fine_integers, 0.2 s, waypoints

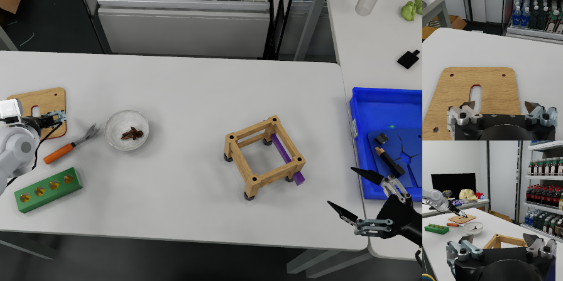R 409 -220 265, 57 80 -19, 82 -58 0, 88. L 654 528 35, 68 19 -71, 28 -96 1, 88. Camera 167 14 896, 45 3 -89, 7 -100 0
40892,-22027,26518,-18241,-9396,-15060,8828,65419,52799,3545,-27837,-3990,-11538,8828

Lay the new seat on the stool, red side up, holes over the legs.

40890,-22027,26513,-18243,-9393,-15054,8838,65627,52783,3231,-27810,-4077,-11505,8949
